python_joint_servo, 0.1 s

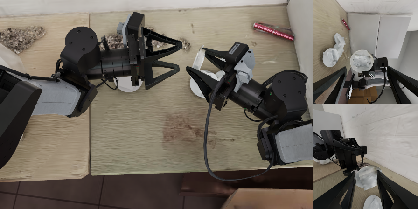R joints 13 104 25 76 -40 -1, 361 -109 133, 61 79 -3, 79 -61 -1, 50. L joints -28 125 59 65 55 -91, 372 -57 133, 11 -99 0, 3 0 100, 91. Camera -1 -12 839, 36 -1 -93, 0 -100 1
right.servo_j([0.221, 1.814, 0.444, 1.326, -0.693, -0.018])
right.gripper.move(0.050)
left.servo_j([-0.494, 2.179, 1.035, 1.136, 0.963, -1.596])
left.gripper.move(0.091)

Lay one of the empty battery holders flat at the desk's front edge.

right.servo_j([0.223, 1.801, 0.441, 1.318, -0.692, -0.019])
right.gripper.move(0.023)
left.servo_j([-0.552, 2.291, 1.113, 1.238, 0.913, -1.664])
left.gripper.move(0.092)
